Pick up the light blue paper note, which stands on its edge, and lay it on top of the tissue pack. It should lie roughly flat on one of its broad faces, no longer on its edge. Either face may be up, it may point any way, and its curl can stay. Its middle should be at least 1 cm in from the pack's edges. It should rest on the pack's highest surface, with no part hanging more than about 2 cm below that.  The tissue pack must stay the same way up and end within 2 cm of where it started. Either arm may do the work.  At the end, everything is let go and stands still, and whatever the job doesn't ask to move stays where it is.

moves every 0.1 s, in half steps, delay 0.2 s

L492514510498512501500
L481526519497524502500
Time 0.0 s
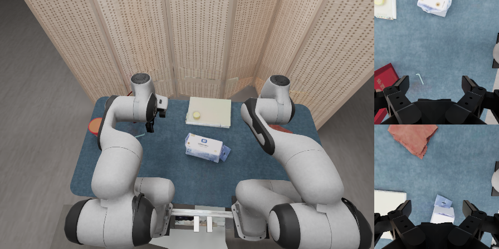C559 R580726381500600501496501400085e575643262 L453726385497600502497502400085e452643265

L468548535495536503491
L456564547493544504491
L465556539494536502494
L465562541492538503494
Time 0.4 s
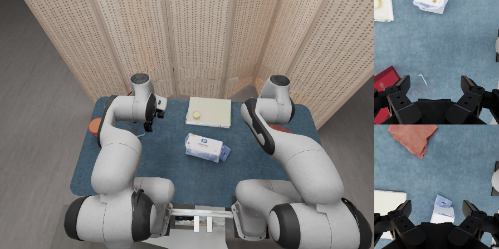C559 R580726381500600501496501400085e575643262 L451729387497600502486501401079e451642268

L464564547493542504494
L469548541495534503500
L466554543495538503495
L462560548493542504495
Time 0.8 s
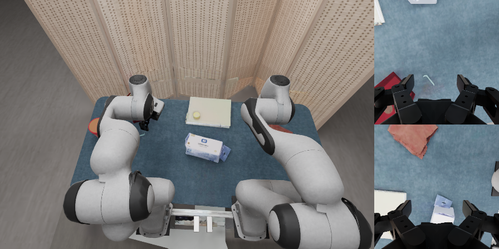C559 R580726381500600501496501400085e575643262 L446737392496600499468498405070e450638278

L468548539495534503500
L466558540493538504494
L463564545494542506494
L470552538496534505500
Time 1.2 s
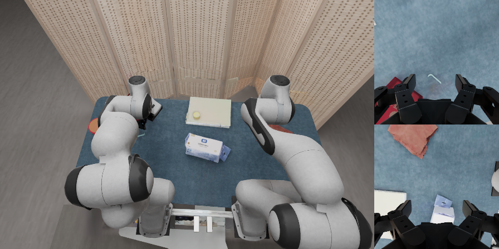C559 R580726381500600501496501400085e575643262 L441746398495600497450495414063e448636289

L468562539495538503495
L465568541493542504495
L470554535495534503500
L467564538494538506500
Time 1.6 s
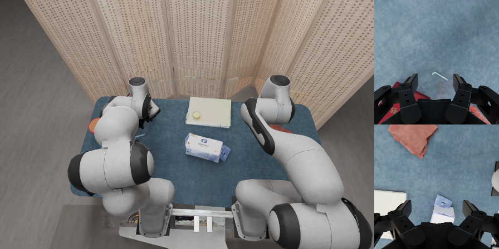C559 R580726381500600501496501400085e575643262 L437754402493600497434493425054e448635300

L466570540494542506500
L471558533496534505500
L471568533493538504500
L468574535494542506500
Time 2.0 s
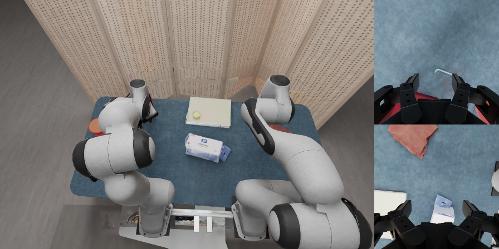C559 R580726381500600501496501400085e575643262 L433763407491600496422490438054e448636310

L474560531496534505500
L475562528496534505500
L477560527496534505500
L477556524496532505500
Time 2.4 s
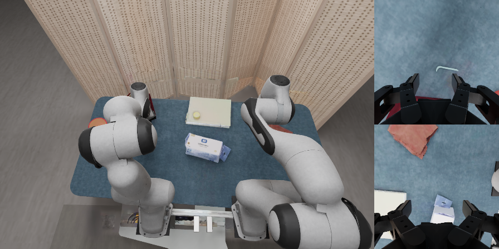C559 R580726381500600501496501400085e575643262 L430772410489599495413488453054e448638320

L478548521496526505500
L480542517498524504500
L482536516498522504500
L483532514498520504500
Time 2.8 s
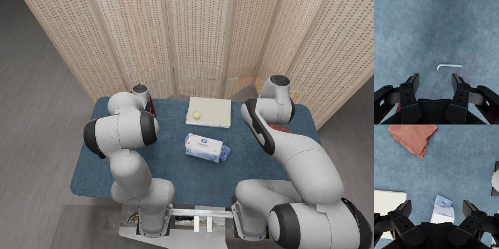C559 R580726381500600501496501400085e575643262 L429779412487599495407486465054e449640327

L483528511498518504500
L483526511499518503500
L482524509499516503500
L482524509499516503500
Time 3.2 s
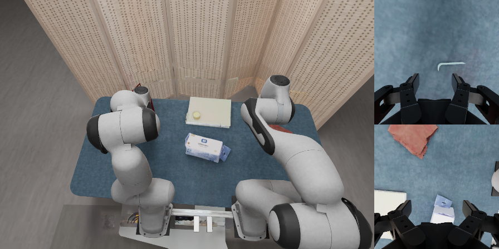C559 R580726381500600501496501400085e575643262 L428782413486599495405486472054e449641331

L484520508499514503500
L485516507499510503500
L487510506499506503500
L487508506
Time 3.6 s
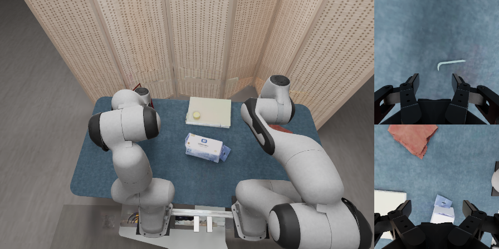C559 R580726381500600501496501400085e575643262 L427784414486599495404485478054e449642334

L489506505
L488506503
L489504502
L494504502
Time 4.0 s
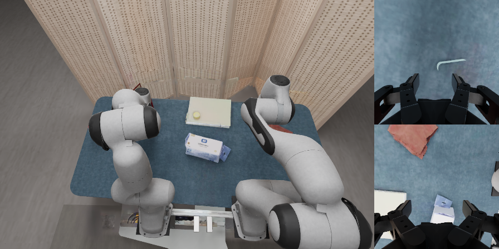C559 R580726381500600501496501400085e575643262 L427785414485599495403484480054e449642334

L497502502
hold
hold
hold
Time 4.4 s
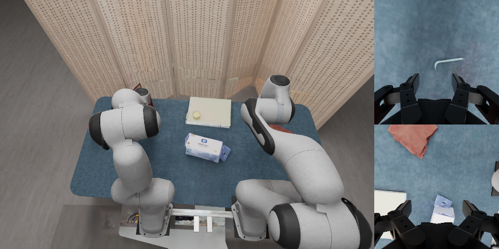C559 R580726381500600501496501400085e575643262 L426786414485599495403484480054e449643335

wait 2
L500518496500500500486
L497532492500500500486
L496538490500500500489
L496542490499500498489
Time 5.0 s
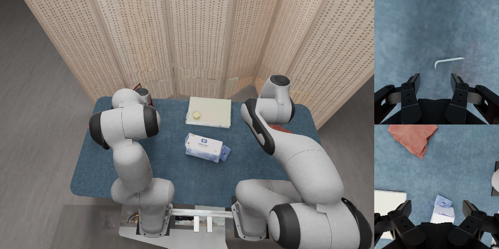C559 R580726381500600501496501400085e575643262 L425787415484599495403484481041e449643336

L496536490499500498491
L497530492500500500493
L498524494
L500522496
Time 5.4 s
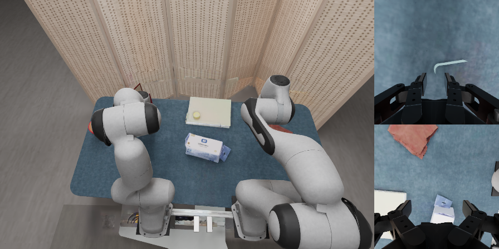C559 R580726381500600501496501400085e575643262 L425792414484599495403484481030e449645340

L500520496
L500516496
L500512496502498499492
L498510497502498499492
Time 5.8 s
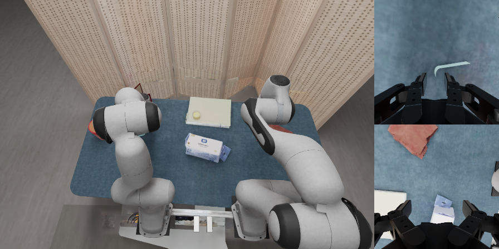C559 R580726381500600501496501400085e575643262 L424795414484599495403484482030e449647342

L498506497500498500495
L500504496
L502502496
hold
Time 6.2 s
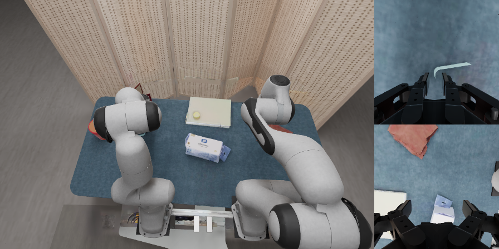C559 R580726381500600501496501400085e575643262 L424797413484599495403484481022e449647343

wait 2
L502500499500498500478
L502500499500498500478
L502500499500498500481
L502500499500498500490
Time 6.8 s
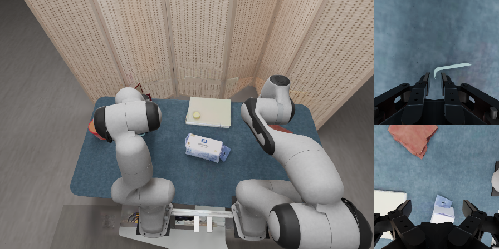C559 R580726381500600501496501400085e575643262 L424797413484599495403484481010e449647344

hold
hold
hold
hold
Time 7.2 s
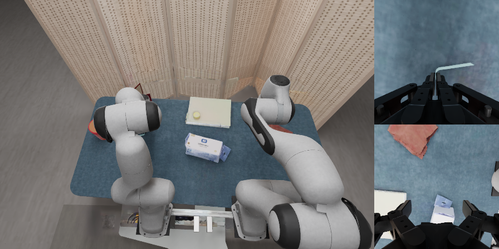C559 R580726381500600501496501400085e575643262 L424797413484599495403484481003e449647344

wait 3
L502482499
L502464499
L505444497503490505497
L506424494505478511497
L517410486507468519497
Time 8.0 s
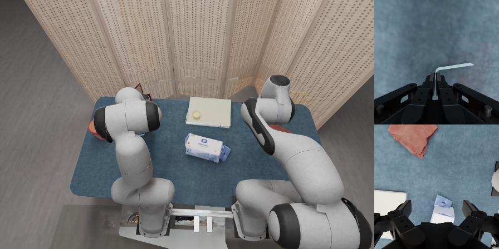C559 R580726381500600501496501400085e575643262 L424795414484599496404483479003e449646342

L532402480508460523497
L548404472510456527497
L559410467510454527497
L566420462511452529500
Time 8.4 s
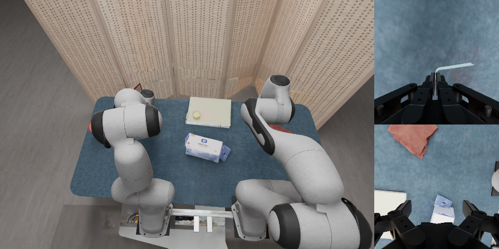C559 R580726381500600501496501400085e575643262 L428784414474596496411474462001e451642334

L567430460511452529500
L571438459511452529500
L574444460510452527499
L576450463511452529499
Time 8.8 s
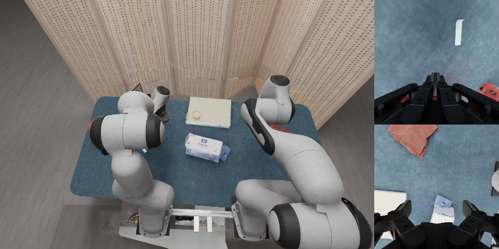C559 R580726381500600501496501400085e575643262 L439774410461592494428465440001e454639326

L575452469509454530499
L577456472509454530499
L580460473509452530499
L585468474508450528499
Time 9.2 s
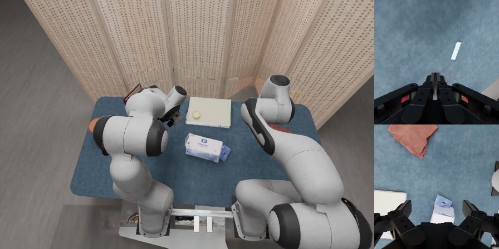C559 R580726381500600501496501400085e575643262 L450769405451586489447461425001e457638323

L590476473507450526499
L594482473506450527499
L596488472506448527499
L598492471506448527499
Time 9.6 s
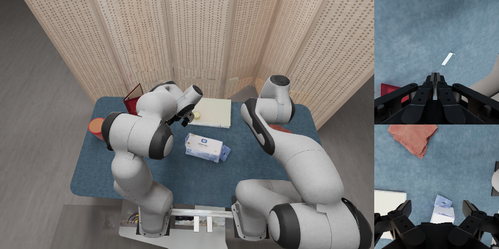C559 R580726381500600501496501400085e575643262 L463763400440578482476461411001e462640325

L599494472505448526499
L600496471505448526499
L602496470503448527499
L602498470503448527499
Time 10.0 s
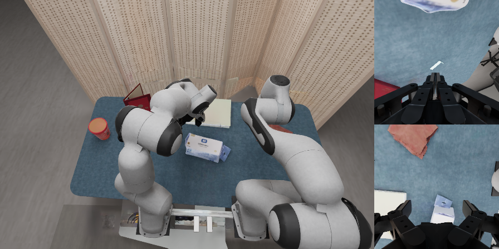C559 R580726381500600501496501400085e575643262 L476761396436571472504466406001e470643331

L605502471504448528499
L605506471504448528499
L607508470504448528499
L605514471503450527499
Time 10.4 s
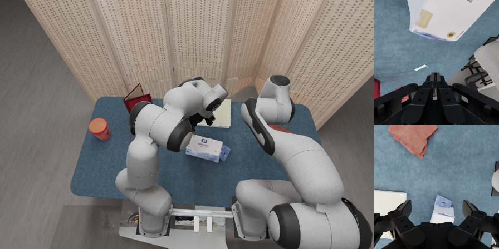C559 R580726381500600501496501400085e575643262 L488761392435565461528473408001e477648338

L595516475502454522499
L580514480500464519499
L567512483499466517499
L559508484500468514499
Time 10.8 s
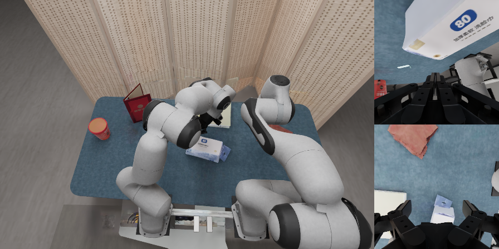C559 R580726381500600501496501400085e575643262 L501764388437559449552483416001e484656344

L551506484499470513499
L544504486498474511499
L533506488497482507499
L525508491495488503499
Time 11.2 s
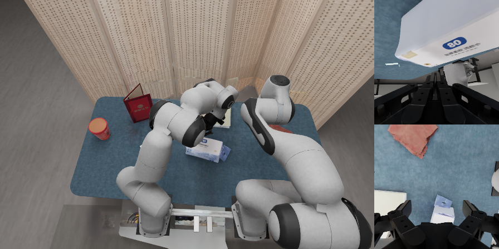C559 R580726381500600501496501400085e575643262 L507766387440555442564491424001e488661348

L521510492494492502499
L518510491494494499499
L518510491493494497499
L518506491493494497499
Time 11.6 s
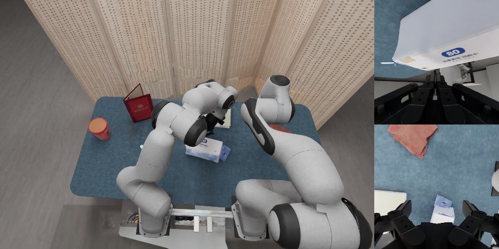C559 R580726381500600501496501400085e575643262 L509769387441554440568494427001e490664350

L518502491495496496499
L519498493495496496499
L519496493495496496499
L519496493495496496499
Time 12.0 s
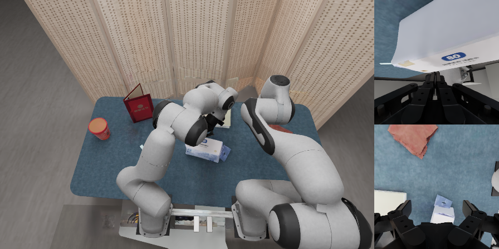C559 R580726381500600501496501400085e575643262 L509770386441553439568494427001e490665350

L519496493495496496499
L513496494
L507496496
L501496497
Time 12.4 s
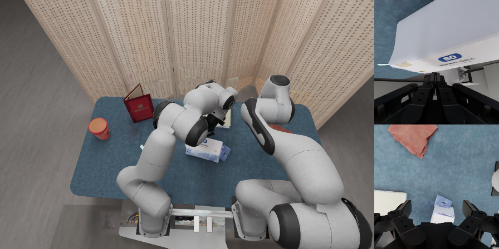C559 R580726381500600501496501400085e575643262 L510770386442553438569493428001e491665350

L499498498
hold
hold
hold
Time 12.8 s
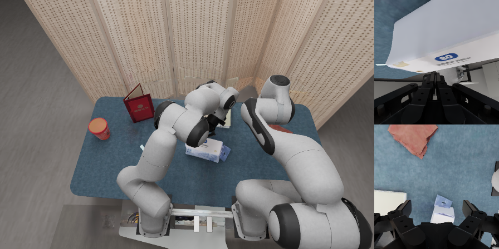C559 R580726381500600501496501400085e575643262 L511770385443553437570491429001e492666350

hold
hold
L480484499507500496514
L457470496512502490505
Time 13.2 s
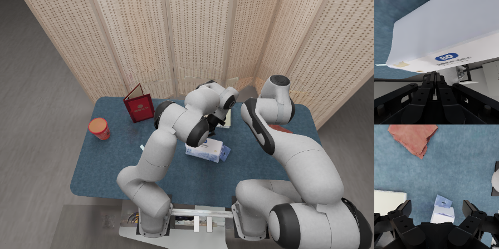C559 R580726381500600501496501400085e575643262 L511770385443553437569491429001e491665350

L432462494519502485512
L409458487524504482500
L395458484524504482506
L386466478524506482508
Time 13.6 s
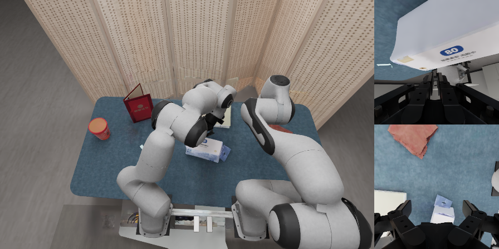C559 R580726381500600501496501400085e575643262 L508767386445556439570491429012e488661347

L382474476526506481508
L386482473527508483507
L386488473527508483509
L387492472527508483509
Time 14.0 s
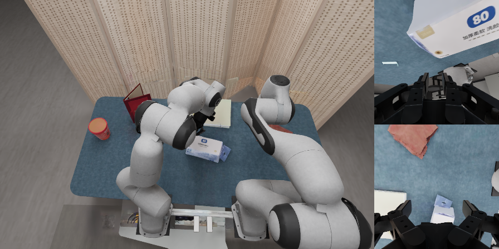C559 R580726381500600501496501400085e575643262 L494762386450566444569492428023e478650339

L391496475527508483508
L390500476527510483509
L390504476527510483509
L394506475527508483506
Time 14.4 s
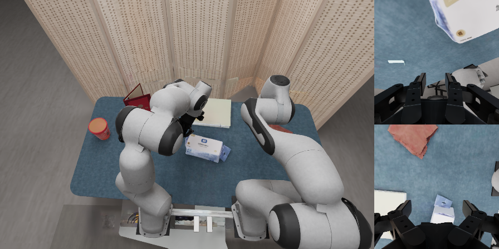C559 R580726381500600501496501400085e575643262 L477761384456576452568494427035e466641327

L395510477527508483508
L397514476529508482508
L401516478528508484508
L402522477528508484500
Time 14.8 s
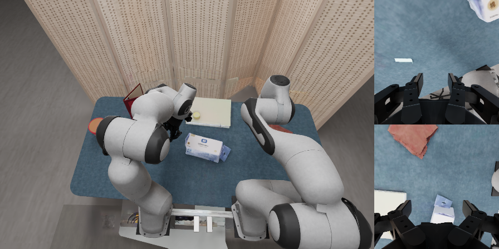C559 R580726381500600501496501400085e575643262 L464762383461582459567495426045e457637318

L405526478528510484500
L411530479527510483500
L416540480527510483500
L426546481527508483500
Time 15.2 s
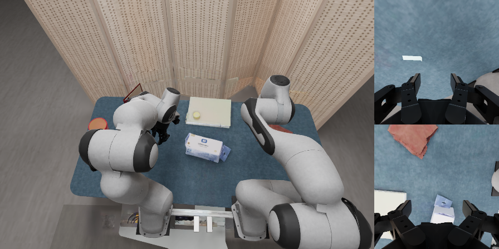C559 R580726381500600501496501400085e575643262 L449765382466589468566498425050e450636309

L437548483526508486500
L454540484521508489500
L471538488520508490500
L486534493518508491500
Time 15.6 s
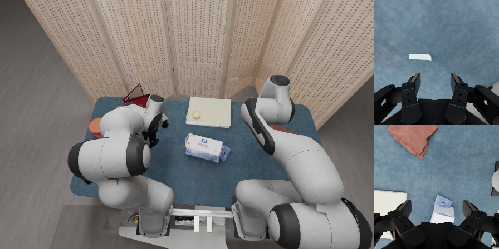C559 R580726381500600501496501400085e575643262 L437772380473594477565500424050e445635304

L491532494516508492500
L494530494515508493500
L492528495513506494500
L493526497511506495500
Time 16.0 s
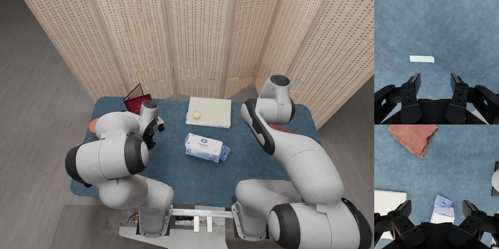C559 R580726381500600501496501400085e575643262 L434777379478596484564502423050e444635303

L493526497511506498500
L493526497511506498500
L495524496510506496500
L497518495508506497500
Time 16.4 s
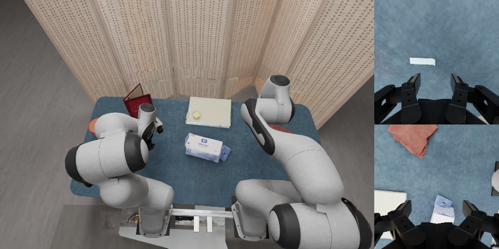C559 R580726381500600501496501400085e575643262 L433780379480597487564503423050e444635305

L500512496508506497500
L501508497507506500500
L501506497507506500500
L501506497506504498500
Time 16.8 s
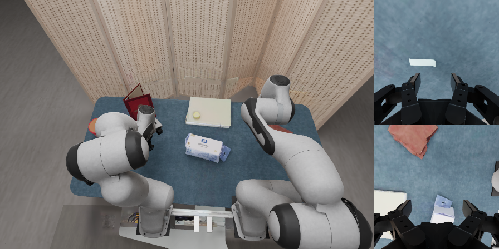C559 R580726381500600501496501400085e575643262 L432782379481597488564503423050e444636306

L501504494
L502502496
hold
L503496501
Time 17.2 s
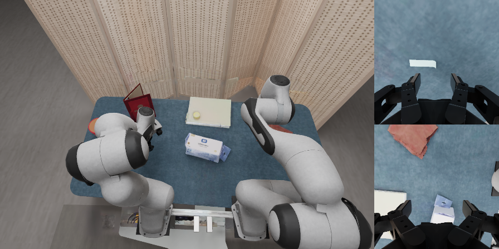C559 R580726381500600501496501400085e575643262 L432783379481598490563504422050e444636306

L503496501
L503496501
L503496501
hold
hold
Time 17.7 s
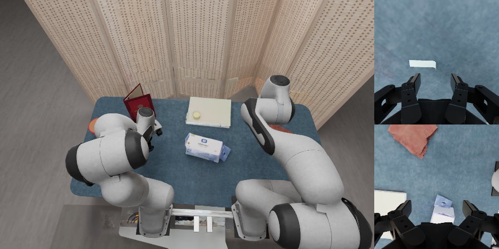C559 R580726381500600501496501400085e575643262 L432783379481598491562505422050e444636305

hold
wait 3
L500522500498500501490
L501540502498500501490
L500552504498500501493
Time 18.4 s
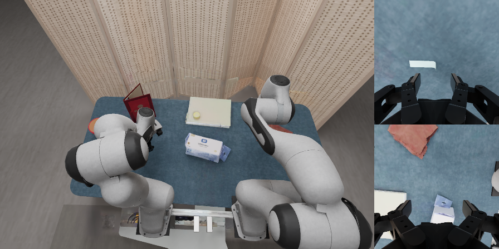C559 R580726381500600501496501400085e575643262 L433782379481598491562505422047e444636306

L496558505499500503490
L492556505499500503490
L490550506499500503493
L490542506
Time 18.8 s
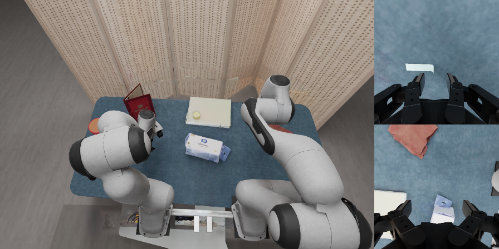C559 R580726381500600501496501400085e575643262 L433788378481598491562505422029e445636311

L489536509
L489532509
L489530512
L489526512501498502492
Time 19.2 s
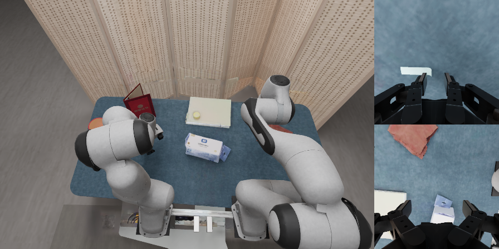C559 R580726381500600501496501400085e575643262 L433792377482598491562504421029e446637318

L487526513501498502492
L487520513499500503495
L488516515
L491512515
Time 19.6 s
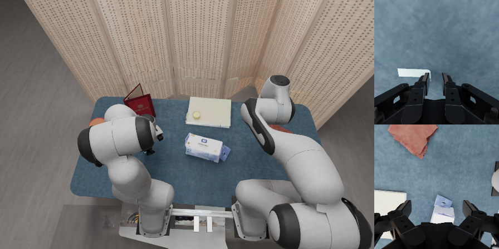C559 R580726381500600501496501400085e575643262 L433795377482598491562504422021e447638321

L491510515
L493510514
L493510514
L493510512
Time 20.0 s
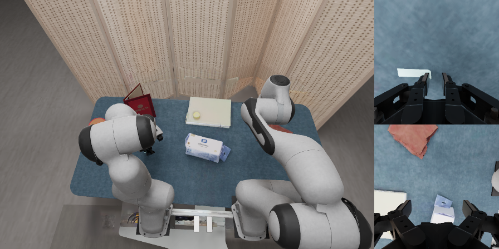C559 R580726381500600501496501400085e575643262 L432795377482598490562504422022e447638322

L495508508
L498506504
hold
hold
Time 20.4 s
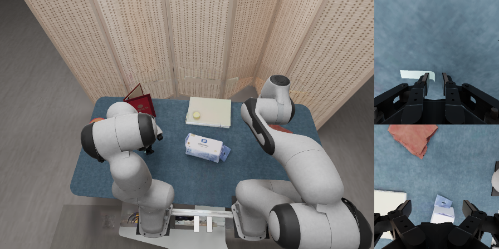C559 R580726381500600501496501400085e575643262 L431796378481598490562505421022e448639324

hold
L503496501
L503496501
L502496499
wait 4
L499496498502498499478
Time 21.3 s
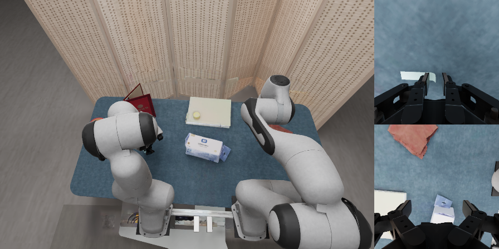C559 R580726381500600501496501400085e575643262 L431797379480598490562505421022e448639325

L501496497502500499478
L501498497500500500482
L502500496500500500491
L502500496
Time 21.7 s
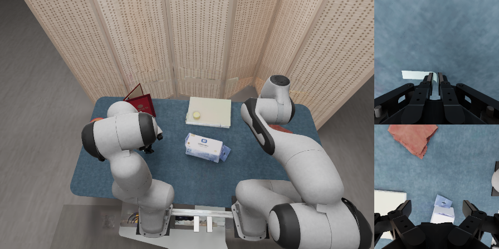C559 R580726381500600501496501400085e575643262 L431796379480598491562505422006e448639325

L501502494
L501502494
L501502494
L501502494
L501502497
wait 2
